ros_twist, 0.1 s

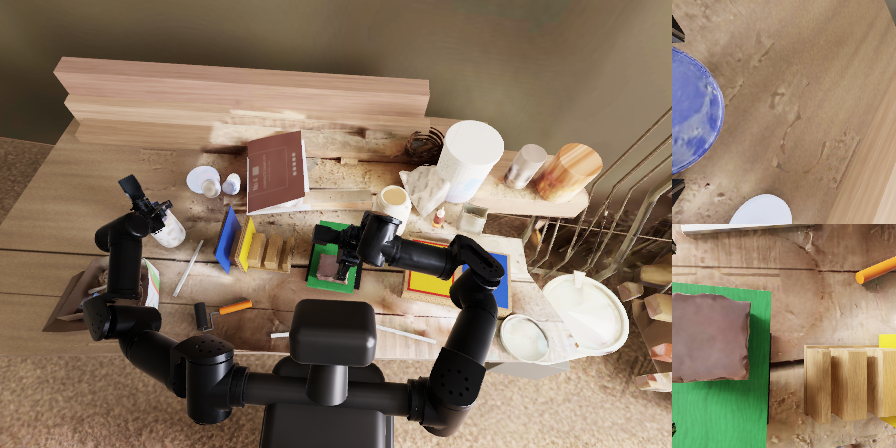R 403 4 177, 2 35 -94, 100 -6 0, 107. L 542 630 162, 49 40 -77, 63 -78 -1, 94. Camera -81 -14 1292, 49 2 -87, 7 -100 1

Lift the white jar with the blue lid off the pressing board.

right_twist: {linear: {x: 0.011, y: -0.006, z: 0.004}, angular: {x: -0.02, y: -0.03, z: -0.01}}
right_gripper: {position: 0.107}
left_twist: {linear: {x: -0.003, y: -0.004, z: -0.017}, angular: {x: 0.05, y: 0.03, z: -0.04}}
left_gripper: {position: 0.107}
